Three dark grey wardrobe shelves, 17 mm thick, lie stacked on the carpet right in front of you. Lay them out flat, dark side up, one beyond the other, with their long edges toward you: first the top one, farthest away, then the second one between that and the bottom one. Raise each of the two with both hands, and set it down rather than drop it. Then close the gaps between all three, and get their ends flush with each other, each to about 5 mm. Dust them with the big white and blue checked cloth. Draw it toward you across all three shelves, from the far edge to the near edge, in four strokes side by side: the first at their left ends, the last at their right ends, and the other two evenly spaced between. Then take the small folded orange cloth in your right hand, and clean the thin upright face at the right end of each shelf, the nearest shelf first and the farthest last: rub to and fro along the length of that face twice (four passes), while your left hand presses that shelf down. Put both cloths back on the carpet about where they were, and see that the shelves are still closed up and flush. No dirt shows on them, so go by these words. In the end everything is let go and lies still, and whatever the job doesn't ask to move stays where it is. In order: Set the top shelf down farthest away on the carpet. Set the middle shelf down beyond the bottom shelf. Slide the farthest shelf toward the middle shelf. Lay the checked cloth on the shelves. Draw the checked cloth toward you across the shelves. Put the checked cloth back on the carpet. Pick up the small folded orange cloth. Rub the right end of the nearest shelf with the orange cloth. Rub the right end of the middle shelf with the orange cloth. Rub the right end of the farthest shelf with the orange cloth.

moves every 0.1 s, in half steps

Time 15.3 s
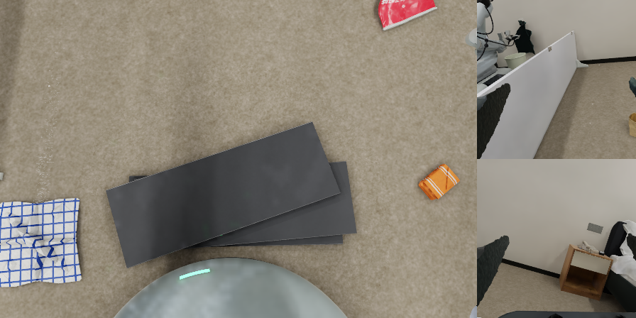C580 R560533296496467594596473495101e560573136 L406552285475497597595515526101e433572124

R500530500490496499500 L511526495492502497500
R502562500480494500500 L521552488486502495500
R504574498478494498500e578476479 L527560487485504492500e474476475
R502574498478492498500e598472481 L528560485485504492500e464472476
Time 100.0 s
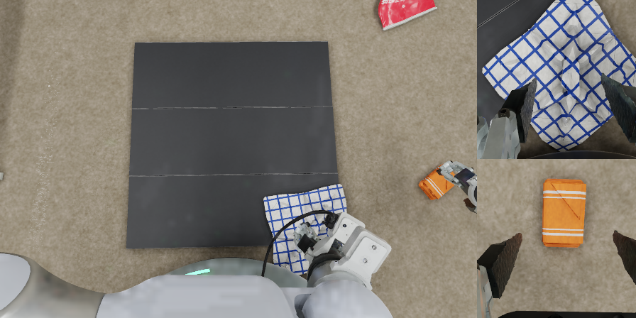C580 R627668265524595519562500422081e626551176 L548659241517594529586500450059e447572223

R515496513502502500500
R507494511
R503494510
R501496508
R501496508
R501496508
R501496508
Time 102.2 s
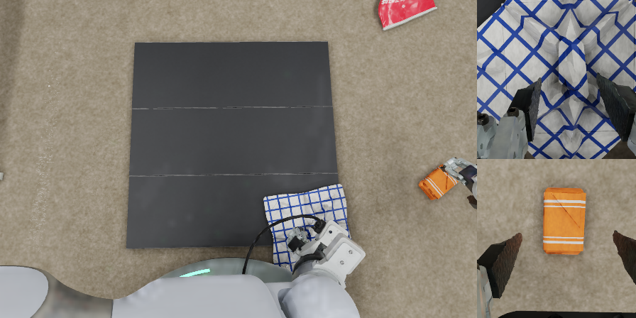C580 R628668267524595519562500421081e626551176 L547675238520594528581501441051e448575220

L500506498500500500460
L500502498500502500460
L500500498498502500477
L500498498498500500477e495504491
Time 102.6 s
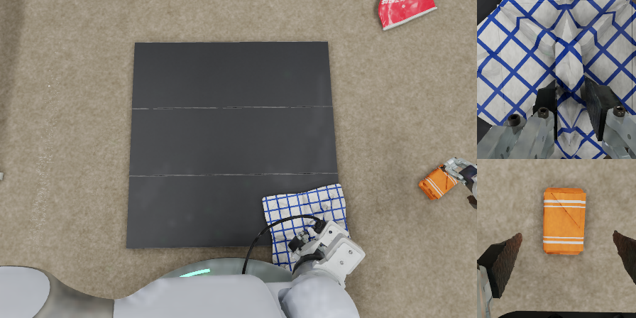C580 R628668267524595519562500421081e626551176 L548676238520594528581500441023e448575220

L500496498500500500477e495506491
L498480498
L496464500
L479454512
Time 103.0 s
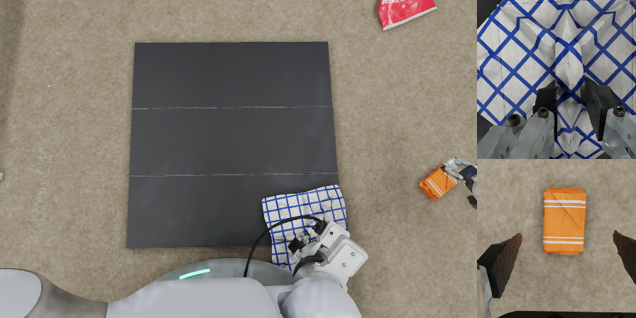C580 R628668267524595519562500421081e626551176 L546672238520594528581501441023e445575219

L460454520
L445464529
L452472523
L458480520
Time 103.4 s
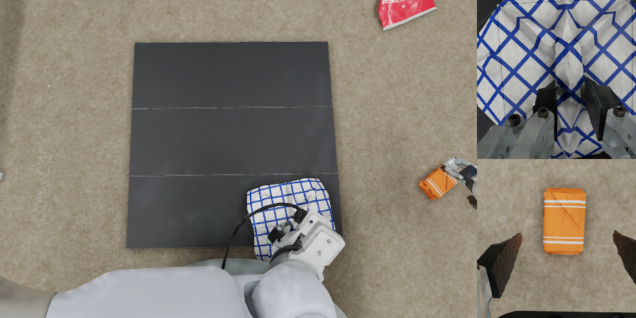C580 R628668267524595519562500421081e626551176 L536666243519594528581501441023e435572222

L471484513
L477488512
L481490508e480476524
L483492508e483474527
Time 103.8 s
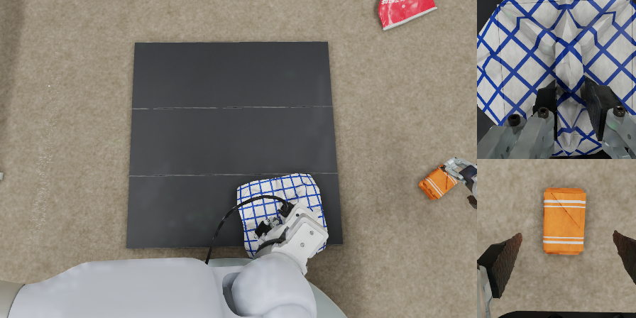C580 R628668267524595519562500421081e626551176 L531664245520594528581500441023e430569224

L485492509
L488496503
L488496503
L488496503
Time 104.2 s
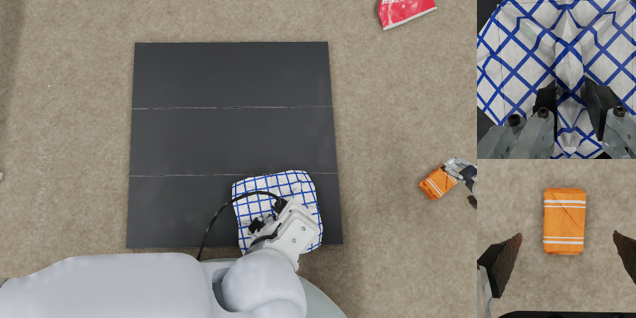C580 R628668267524595519562500421081e626551176 L528663247520594528581501441023e427566227

L487496505e488480517
L492496501e494480520
L498496502
hold
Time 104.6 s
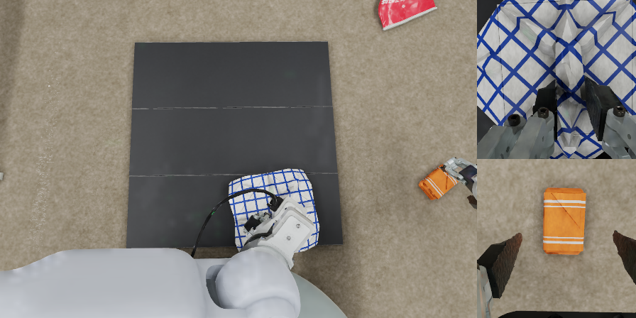C580 R628668267524595519562500421081e626551176 L526663248520594528581501441023e426564229

hold
hold
L473498511498490500490
L445498525500478500490
L434498534502474500490
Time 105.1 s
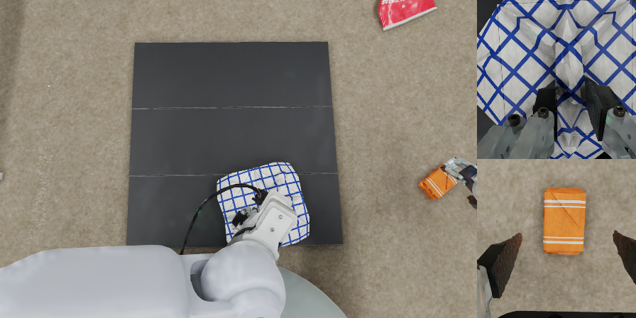C580 R628668267524595519562500421081e626551176 L519662251517594530586501449023e421563227

L439498524500476498490
L437496528498474500490
L435498528498474500490
L436496520500476500490e459502466
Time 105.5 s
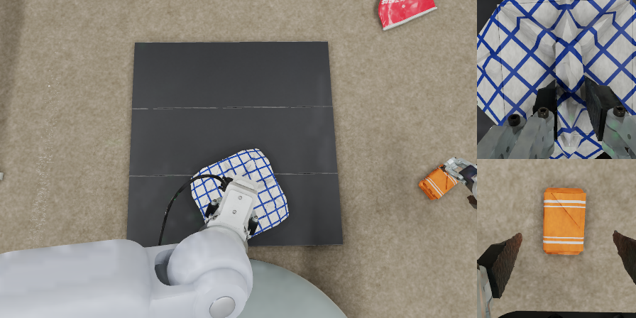C580 R628668267524595519562500421081e626551176 L506662257511594532594500466023e413562223

L429500509500476500490e456504458
L437498504500478500490
L436498502500478500490
L434498496500478500490
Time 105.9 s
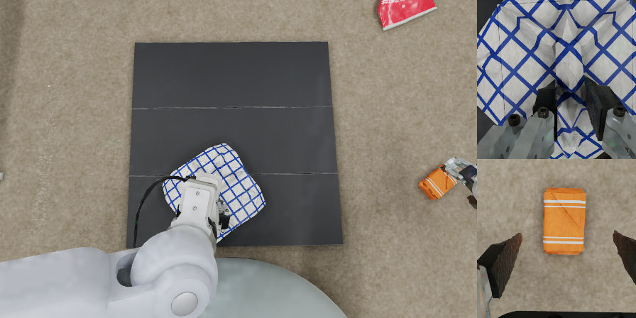C580 R628668267524595519562500421081e626551176 L492662257506594534598500482023e404561216

L429500491500480500490
L433498491500480500490e458494456
L430498493500478500490e458494452
L434498494500480500490
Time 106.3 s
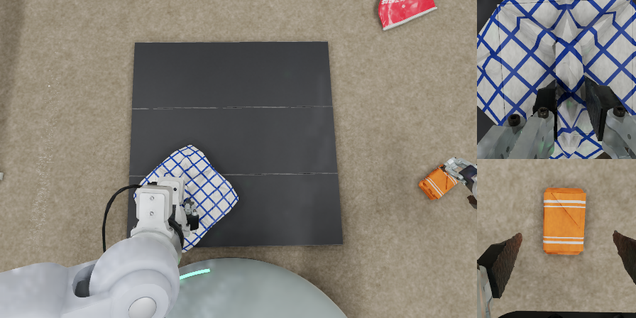C580 R628668267524595519562500421081e626551176 L479662256501594534600500495023e397560209

L430498493500480500490
L431498491500478498490
L433498491500478500490
L435500488500478500490
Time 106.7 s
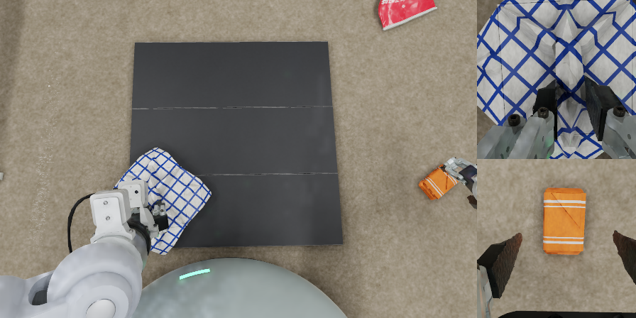C580 R628668267524595519562500421081e626551176 L464662254496594534599500511023e389556202

L433500482500476500490e470488453
L434504478500478500490e473490451
L436502478500478500490
L434502478500476500490
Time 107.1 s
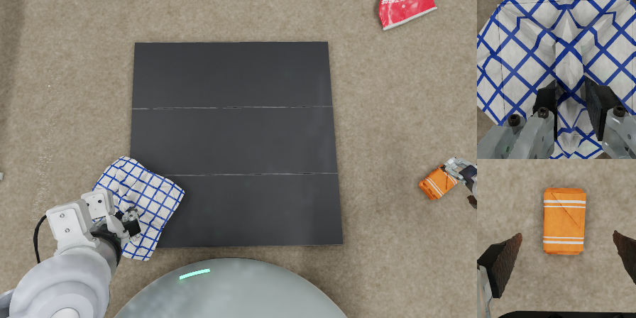C580 R628668267524595519562500421081e626551176 L450663250490594533596501527023e383553194

L436502476500476500490
L438504474500476500490
L436504474500474498490
L436504476500476498490
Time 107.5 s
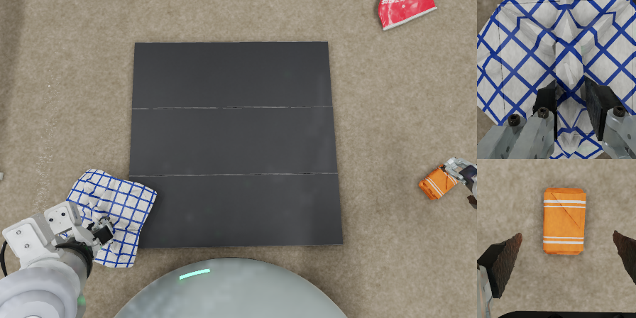C580 R628668267524595519562501421081e626551176 L435664244484594530588500547023e378548186

L434502476500476500490e482482460
L434502476500476500490e484484460
L436504474500476500490
L434504476500476502490
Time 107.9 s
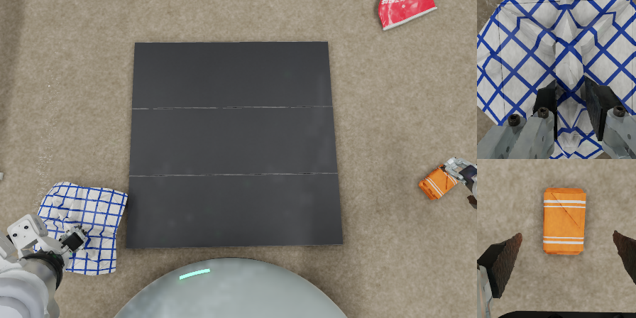C580 R628668267524595519562501421081e626551176 L424664239480594527580500560023e375544180

L432504475500474500490
L432504477500476500490
L430508477500480502490
L432514479500482502490
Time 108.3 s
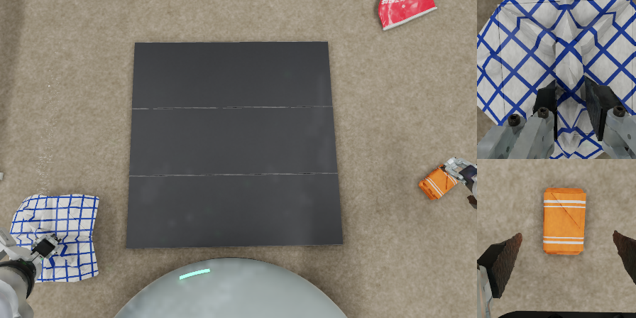C580 R628668267524595519562501421081e626551176 L409666234475594523568500573023e371538175

L441514482500484502490
L443522488500492500490
L441534488e498496480
L447544489e506512482
